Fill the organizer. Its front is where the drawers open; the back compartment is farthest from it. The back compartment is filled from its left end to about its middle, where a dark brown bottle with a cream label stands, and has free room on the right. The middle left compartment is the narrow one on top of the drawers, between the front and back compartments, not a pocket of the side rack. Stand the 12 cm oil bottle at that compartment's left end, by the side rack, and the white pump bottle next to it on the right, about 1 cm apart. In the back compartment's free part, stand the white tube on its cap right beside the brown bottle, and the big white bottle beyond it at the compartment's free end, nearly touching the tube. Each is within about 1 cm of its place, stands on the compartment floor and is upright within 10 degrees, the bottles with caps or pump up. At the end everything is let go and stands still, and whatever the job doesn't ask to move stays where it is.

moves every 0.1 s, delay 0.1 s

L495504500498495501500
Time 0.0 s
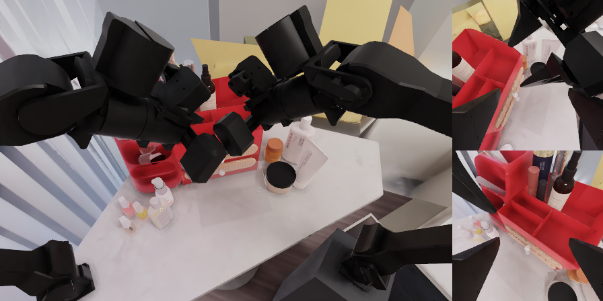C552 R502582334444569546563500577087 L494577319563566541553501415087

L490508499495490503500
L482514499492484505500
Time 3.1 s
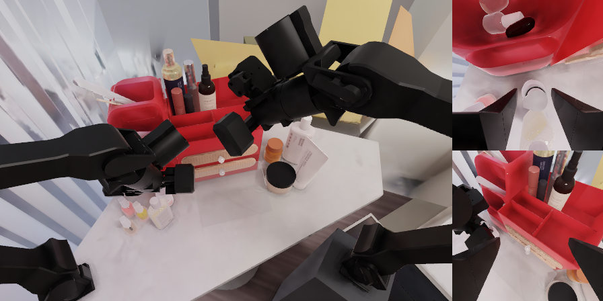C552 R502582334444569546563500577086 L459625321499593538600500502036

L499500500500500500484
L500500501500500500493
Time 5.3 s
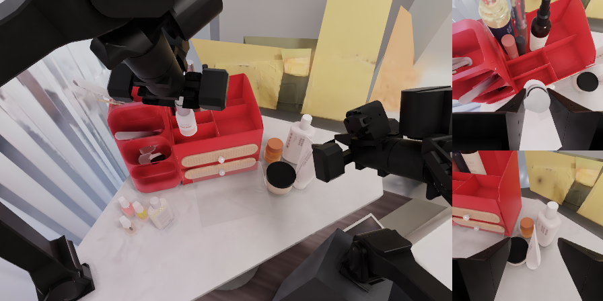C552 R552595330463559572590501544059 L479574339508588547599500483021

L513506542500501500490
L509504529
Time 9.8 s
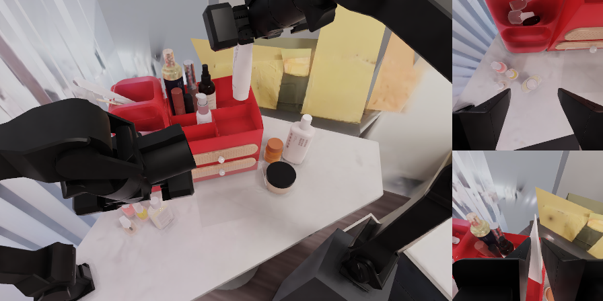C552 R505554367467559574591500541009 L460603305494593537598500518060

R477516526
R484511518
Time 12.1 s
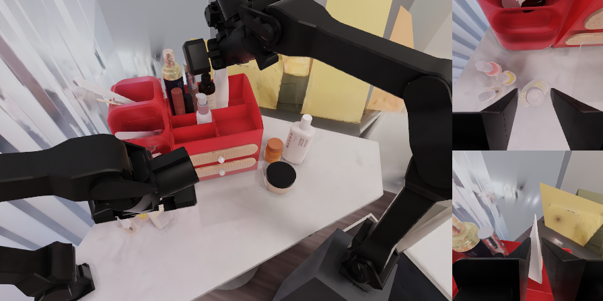C552 R495572377468557576592500539009 L460619308493593537598500518034

R500506500 L500500500499500500482
R500502499 L500500500500500500494
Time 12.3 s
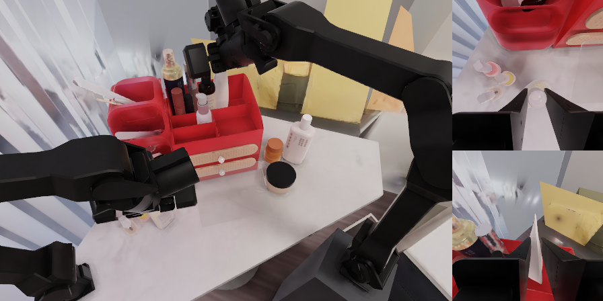C552 R495574377468557576592500539009 L460619308493593537598500518017

R500502500 L500500499500501500494
L500500499500500500494
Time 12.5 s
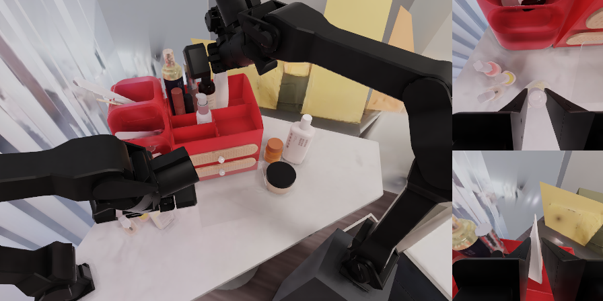C552 R495574377468556576592500539009 L460619308493593537598500518017

hold
R499502499
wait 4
R500502500 L500486501500502500490
R501503500 L500471501501504500490
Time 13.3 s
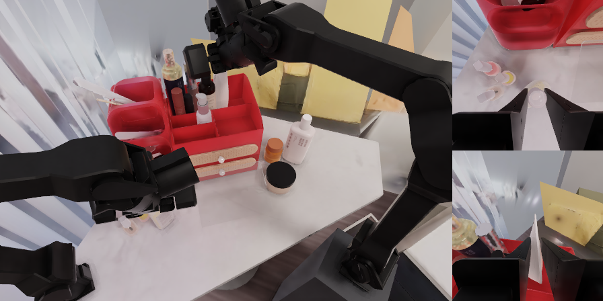C552 R495574377468556576592500539009 L460618308494593537599500517017

R500503500499500499520 L501453501501507500490
R499502500499500500520 L501443501502509500490
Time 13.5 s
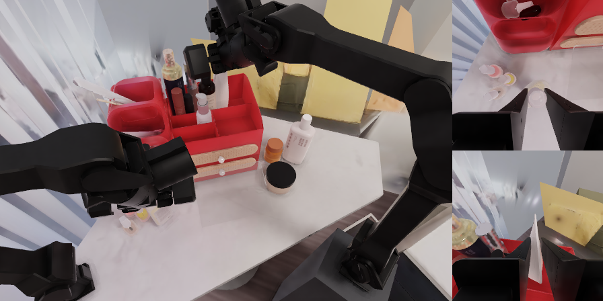C552 R495574376467556576592500539012 L460611308495593538599500514017

R502489496500500500513 L508438507503512500490
R504476491 L515439512503513500490
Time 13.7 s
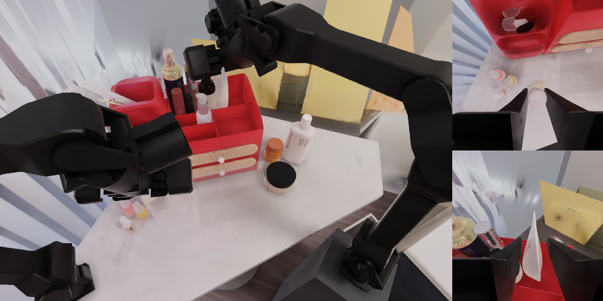C552 R495574376468557576592500539030 L461599308498592539600500507017

R516462484 L525444520505518500490
R526457480 L530449526507521500490
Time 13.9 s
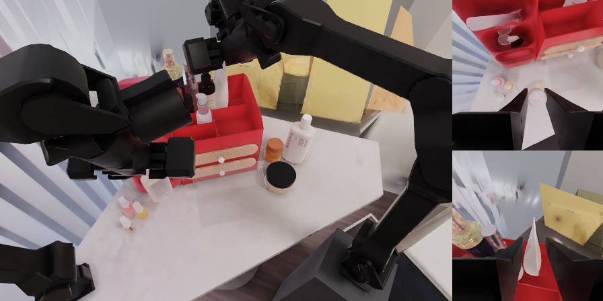C552 R496568374468557576592500539028 L465587311502591541600500497017

R542478484498499498512 L531457533507523500490
R553500488496498497512 L528461537507524500490
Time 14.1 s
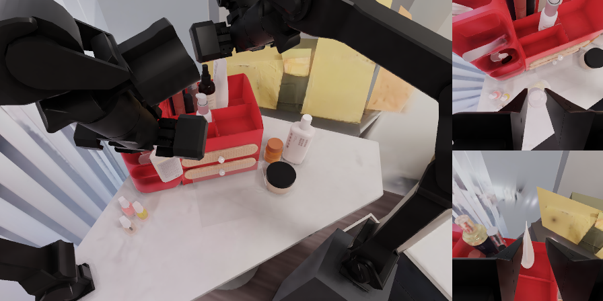C552 R503560370468557576592500539032 L471578317509589545598500481017

R555522490496497497512 L516473548504517500490
R552530490497497497506 L505482556501510500490
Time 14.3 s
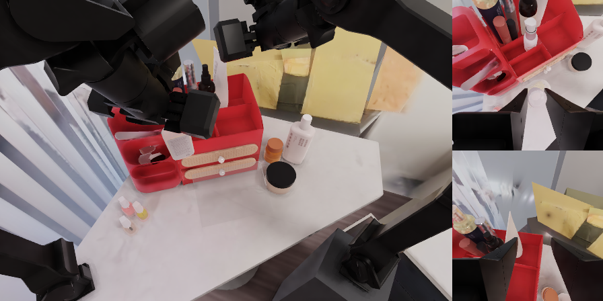C552 R514562368468560573592500540042 L476571325516587546594501466017

R549535488497497497511 L493495556498504501490
R547537487496497497505 L487503553497502502490
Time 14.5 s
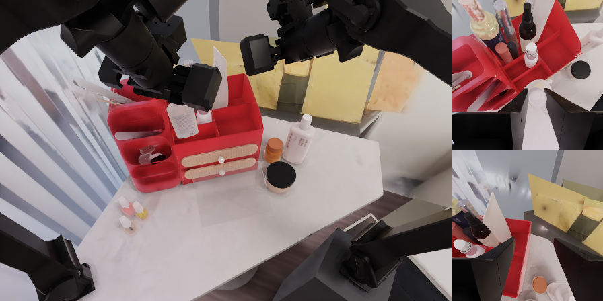C552 R524568365467562571591500542049 L477568337518588545592501462017

R545539486495496496509 L488506539497500501490
R544541486495496496505 L491505527
